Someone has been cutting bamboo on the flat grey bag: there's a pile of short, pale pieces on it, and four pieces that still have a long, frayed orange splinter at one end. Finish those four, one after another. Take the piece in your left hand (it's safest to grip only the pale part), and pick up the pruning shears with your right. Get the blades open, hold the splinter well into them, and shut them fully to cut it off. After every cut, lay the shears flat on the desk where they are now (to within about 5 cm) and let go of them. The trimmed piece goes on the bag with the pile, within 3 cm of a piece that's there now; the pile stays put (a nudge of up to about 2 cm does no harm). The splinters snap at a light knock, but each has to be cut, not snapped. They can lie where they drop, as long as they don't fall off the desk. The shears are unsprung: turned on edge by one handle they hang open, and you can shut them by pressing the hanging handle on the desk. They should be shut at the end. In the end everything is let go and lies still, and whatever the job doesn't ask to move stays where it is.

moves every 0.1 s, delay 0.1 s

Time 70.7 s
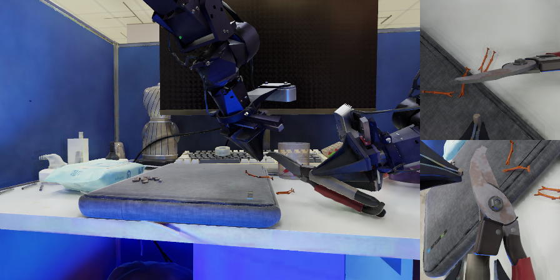C502 R543522355411538526546566559020 L522514366542581541554513417004

R518507490508483484490 L460502502489480504497
R518506487510482484490 L455503502487478504497
R519506487511481484490 L451503504487477503497
R519505488512481486490 L450504504487477504497
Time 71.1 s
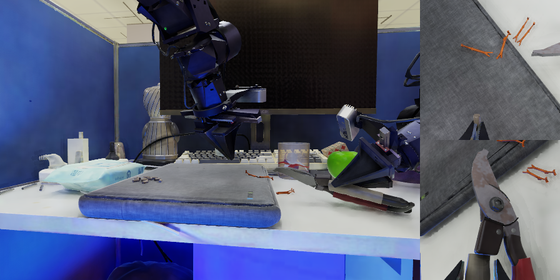C502 R551525354418555515546548574020 L508514368529587539572506431004

R518505489513480487490 L451505504487478504497
R518504490513480488490 L452505503487478504497
R516504491513482490490 L457507502488479503497
R516503492513483492490 L462511502488480504497
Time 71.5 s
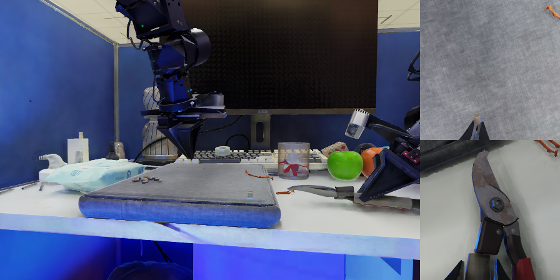C502 R559529351428569507533525591020 L490513371516593533588501453004

R515503493512484493490 L468514501488483504497
R515503493511486493490 L473515499489484504497
R513503493509488494490 L480513497490486503497
R511503493508490495490 L484513497491487503497
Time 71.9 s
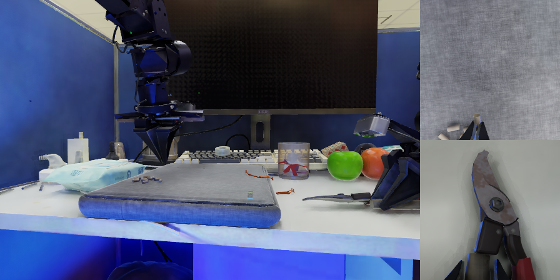C502 R564530350433574507517507598020 L479516373507597524596500474004

R509502494505492496490 L486515497494492502497
R508502494504493496490 L486518498496497502497
R506502495502495496490 L491515498498499502497
R506502495501497497490 L496511500
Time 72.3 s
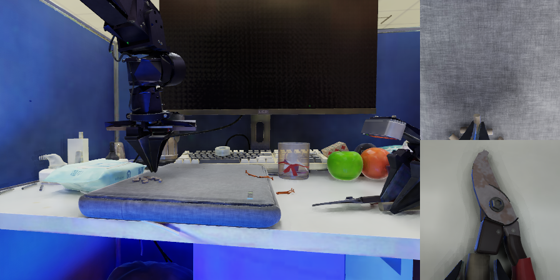C502 R567531350434575507507497600020 L474520373504598519598500482004

R504502495499498497490 L498507499
R504502495498499497490 L499505498
R503502495498500497514 L499505497498500501514
R503502495497500497508 L499504497498500501512
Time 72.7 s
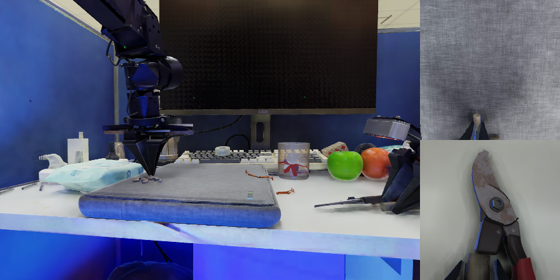C502 R568531350435576507505494600020 L474522373503598520598500483005

R502501496498500498506 L499504497498500501509
R498498498 L499504497
R498498499 L499504498
R498498499 L499503498
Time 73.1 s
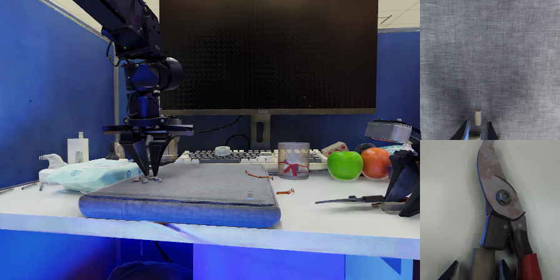C502 R569532349437578506504496600028 L474522373503598519598500483015

R498498499
R498499499
R498499500
hold
hold
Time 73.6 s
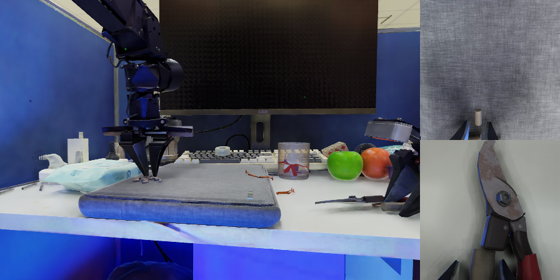C502 R568531348437577506504496600028 L473522373503598519598501483015

hold
R504495500 L500495500
R507490499 L500489500
R515477496 L497475498
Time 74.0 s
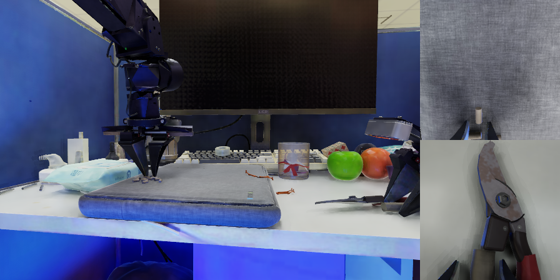C502 R569530348436577506505496600028 L473522372503598518598501483015

R520467493 L494464495
R520463490500500500523 L489459492501500500535
R517466487499499500523 L487459491501500499535
R513472488499499499513 L486469491500500500522
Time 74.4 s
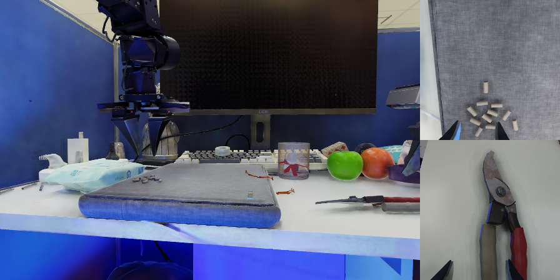C502 R576517346436576507506496600049 L471509370502598518598501482045

R511477490 L488475492500500499505
R508486493 L492483493
R506491495 L496487495
R504497497 L499493497
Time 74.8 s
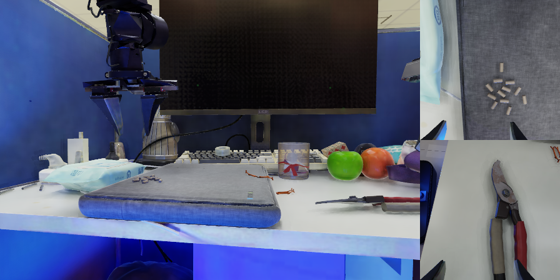C502 R578510343435576506506497600050 L467502368502598518599501483050

R504499498 L500496499
R504501499 L501497499
R503501500 L501497500
R503501500 L501496500
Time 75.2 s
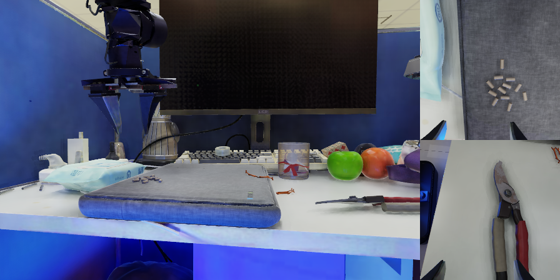C502 R579509343435576506506497600050 L467502367502598518598501483050

R503501500 L501496500
R502501500 L500496500
L500498500
hold
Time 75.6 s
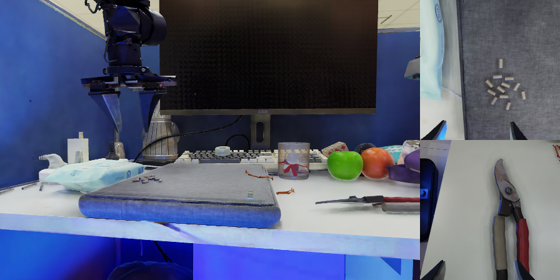C502 R579510342436577506505497600050 L467501367503598518598500482050

hold
hold
hold
hold
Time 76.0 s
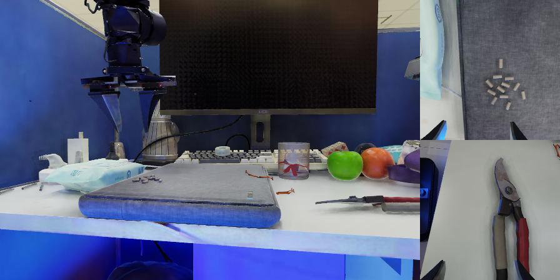C502 R579510343436577506505497600050 L467501367503598518598500482050

hold
hold
hold
hold
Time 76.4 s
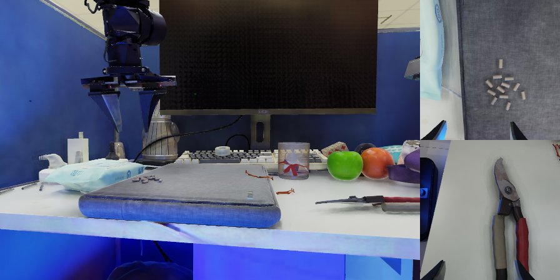C502 R579510343437577506505497600050 L467501367503598518598500482050

hold
hold
hold
hold
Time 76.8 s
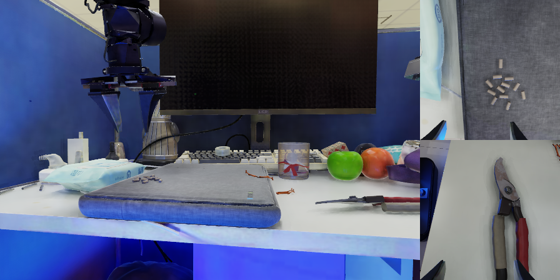C502 R579510343437577506505497600050 L467501367503598518598500482050

done
